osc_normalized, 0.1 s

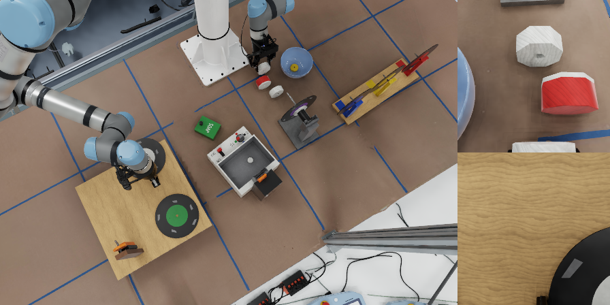R 417 -514 114, 4 0 -100, -100 -2 -4, 0. L 188 154 37, 39 -3 -92, -9 -100 0, 61. Camera 787 -377 1445, -22 13 -97, 50 86 0

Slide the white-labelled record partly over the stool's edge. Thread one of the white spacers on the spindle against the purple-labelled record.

[-0.013, 0.003, 0.020, -0.003, -0.005, -0.010, 1.00, 0.002, -0.001, 0.034, 0.000, 0.000, 0.000, 0.52]
